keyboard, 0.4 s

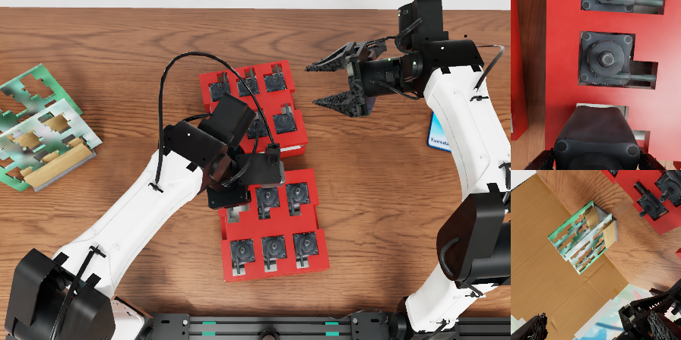R 106 645 373, -87 47 12, 31 72 -62, 56. L -26 753 222, 27 96 5, 13 2 -99, 42. Camera 903, 0 95 32, 100 0 0

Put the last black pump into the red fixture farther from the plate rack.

R> x1 L> d1 f1 w1 x42
